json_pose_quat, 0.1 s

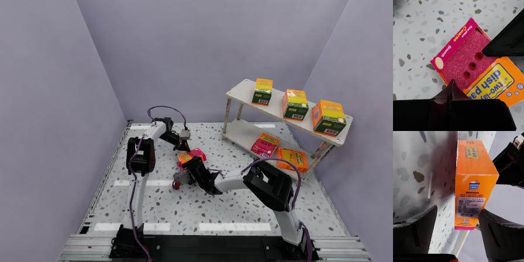R 375 68 51, 77 39 -50, 43 26 86, 69. L 454 111 57, -15 -86 -50, -98 18 -1, 0. Camera -120 45 809, 70 2 -72, 1 -100 -2
{"right": {"position": [0.375, 0.068, 0.051], "rotation": [0.270, 0.440, 0.746, 0.420], "gripper": 0.069}, "left": {"position": [0.454, 0.111, 0.057], "rotation": [0.381, 0.552, -0.666, 0.327], "gripper": 0.000}}

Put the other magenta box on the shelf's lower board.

{"right": {"position": [0.381, 0.077, 0.063], "rotation": [0.265, 0.435, 0.740, 0.440], "gripper": 0.058}, "left": {"position": [0.454, 0.109, 0.065], "rotation": [0.377, 0.562, -0.668, 0.309]}}
